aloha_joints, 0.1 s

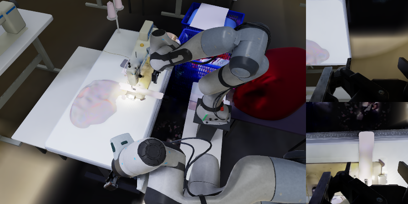R joints -45 -31 39 -159 25 132 -25, 358 -330 181, 0 0 -100, 2 100 0, 87. L joints 4 -62 7 -159 1 125 9, 349 335 394, 46 -1 -89, 1 100 0, 88. Camera 136 519 1184, 16 -55 -82, -96 -28 0
[0.074, -1.078, 0.116, -2.778, 0.023, 2.189, 0.155, 1.00, -0.780, -0.535, 0.684, -2.766, 0.437, 2.298, -0.443, 0.99]

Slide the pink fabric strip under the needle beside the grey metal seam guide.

done
